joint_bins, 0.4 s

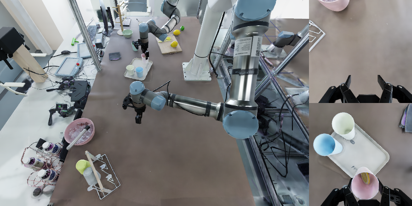R joints 37 -45 83 -90 115 35, 515 -102 100, 0 0 -100, 43 -90 0, 76. L joints -69 -91 -99 -103 -132 -19, 498 635 161, 0 0 -100, -18 -98 0, 87. Camera 400 1125 1028, 1 -58 -82, -100 -2 0

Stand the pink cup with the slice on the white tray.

127 128 127 130 127 129 104 128 128 128 128 128 128 255
